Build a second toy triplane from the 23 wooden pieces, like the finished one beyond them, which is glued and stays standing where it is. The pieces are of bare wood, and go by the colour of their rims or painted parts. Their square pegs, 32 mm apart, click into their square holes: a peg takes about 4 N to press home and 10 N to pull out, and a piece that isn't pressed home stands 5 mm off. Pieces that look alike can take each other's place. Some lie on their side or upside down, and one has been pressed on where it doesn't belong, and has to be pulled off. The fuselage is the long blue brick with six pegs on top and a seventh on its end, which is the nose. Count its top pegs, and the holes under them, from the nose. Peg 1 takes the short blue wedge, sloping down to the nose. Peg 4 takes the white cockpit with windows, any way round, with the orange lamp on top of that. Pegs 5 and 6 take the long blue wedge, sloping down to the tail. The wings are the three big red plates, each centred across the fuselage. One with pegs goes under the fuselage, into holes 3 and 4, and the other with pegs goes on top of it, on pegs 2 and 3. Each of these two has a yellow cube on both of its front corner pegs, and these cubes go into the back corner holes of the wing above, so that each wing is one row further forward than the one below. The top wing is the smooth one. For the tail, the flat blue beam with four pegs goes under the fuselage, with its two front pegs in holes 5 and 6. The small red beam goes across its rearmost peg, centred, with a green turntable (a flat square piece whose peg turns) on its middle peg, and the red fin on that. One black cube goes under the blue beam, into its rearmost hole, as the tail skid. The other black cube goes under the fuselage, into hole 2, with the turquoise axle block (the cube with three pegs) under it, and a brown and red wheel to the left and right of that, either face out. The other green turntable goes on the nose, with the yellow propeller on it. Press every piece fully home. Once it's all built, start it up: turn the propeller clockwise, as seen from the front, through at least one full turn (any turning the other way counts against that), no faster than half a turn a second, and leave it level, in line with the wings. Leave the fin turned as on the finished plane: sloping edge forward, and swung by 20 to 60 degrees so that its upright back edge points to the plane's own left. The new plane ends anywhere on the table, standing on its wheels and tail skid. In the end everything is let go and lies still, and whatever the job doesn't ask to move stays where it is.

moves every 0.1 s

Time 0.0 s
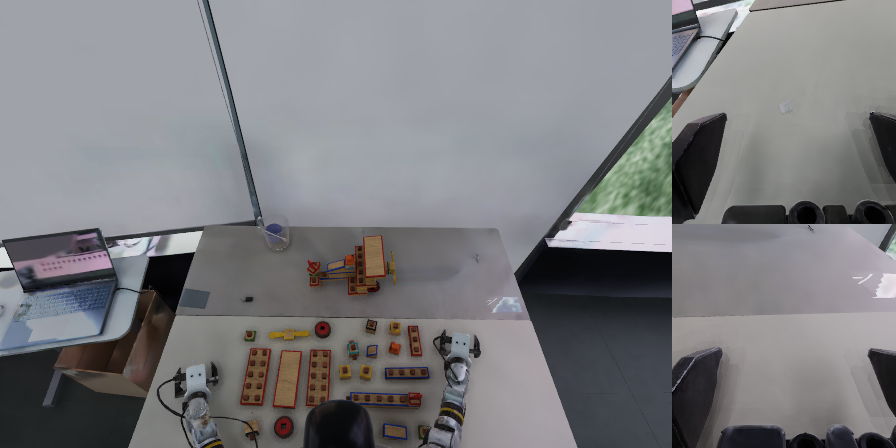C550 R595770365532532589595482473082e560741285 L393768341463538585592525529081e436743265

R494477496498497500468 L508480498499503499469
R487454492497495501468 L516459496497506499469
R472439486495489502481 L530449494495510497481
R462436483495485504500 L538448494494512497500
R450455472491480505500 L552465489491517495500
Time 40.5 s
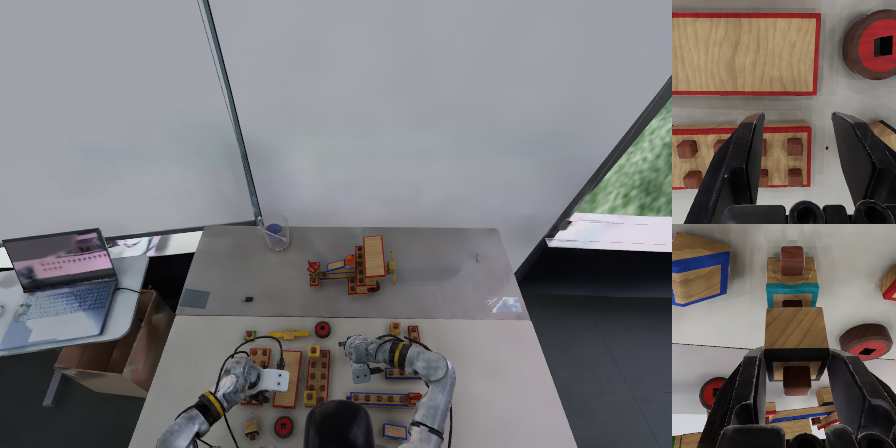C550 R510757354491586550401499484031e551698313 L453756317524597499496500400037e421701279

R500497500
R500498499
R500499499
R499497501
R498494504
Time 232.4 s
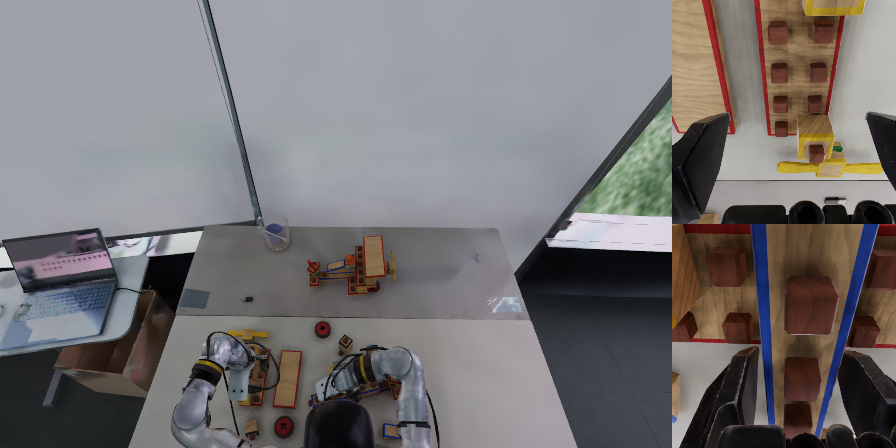C550 R512768321522598501476505597040e534698316 L438754332501599514400501502077e426696291

R502502501
R502502502
R499491502 L499514500492499501500
R496479501 L498528501484498501500
R494469500 L495524500487497502500
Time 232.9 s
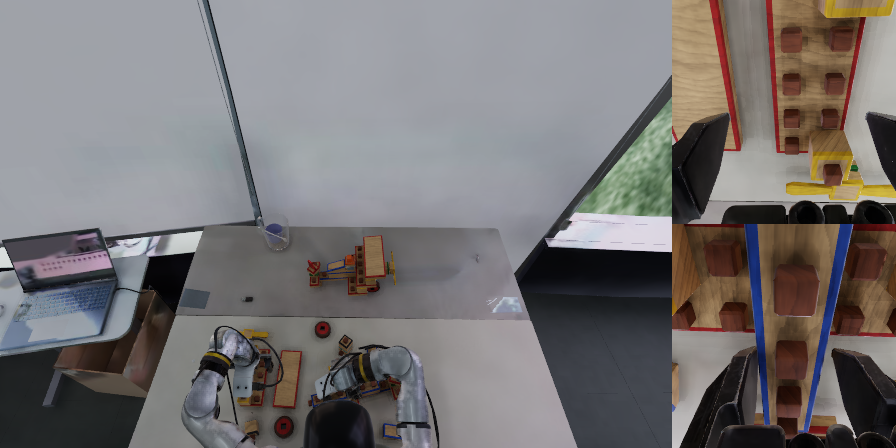C550 R512764323523597503475503597040e535695316 L440760333503600504400503502077e430699297

R494465497 L489510498494496503500
R508467488498504507500 L492501498
R522469480498507514500 L496501499
R537481468498508521500 L497500499
R542493461499507524500 L498501499e502493501
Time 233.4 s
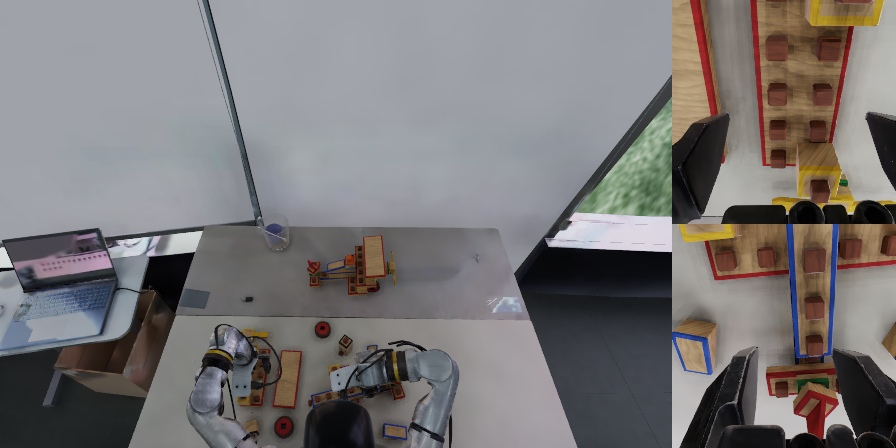C550 R522751318506600500487501599040e552686307 L438761332501600501400501500077e431700298

R544503456499506527500 Le503493501
R541505458501505527500
R542513462502504525500
R540520463501502525500
R539529465501501524500 L501499501
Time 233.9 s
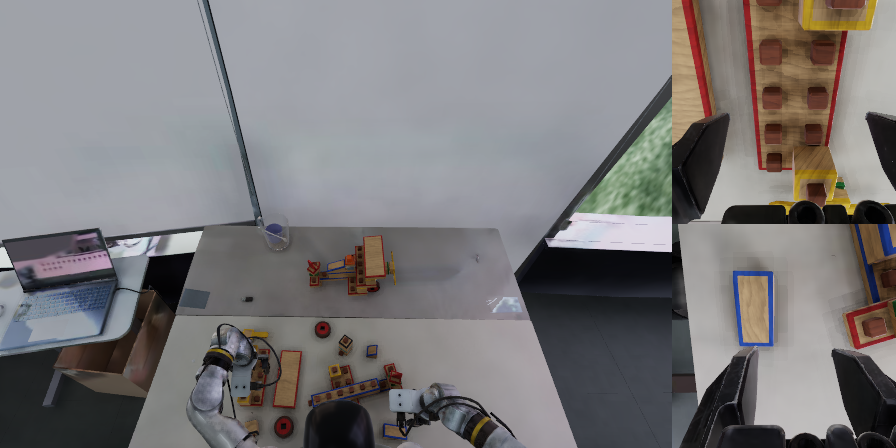C550 R545755303466594503506499600040e578689268 L437761332500600500400500500077e431698299

R538534467501503523500
R523524476500501516500
R510511485499501508500
R500503493499500503500
R498502495
